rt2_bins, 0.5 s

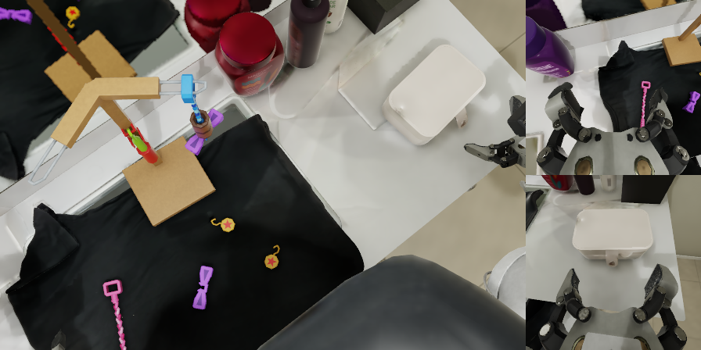R 193 -522 79, 87 10 -49, 12 -99 0, 120. L 361 352 169, 80 -20 -56, -25 -97 -2, 120. Camera 211 -7 980, 17 -13 -98, -61 -79 0

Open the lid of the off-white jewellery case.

0 118 131 121 127 128 131 0 128 128 128 128 128 128 0
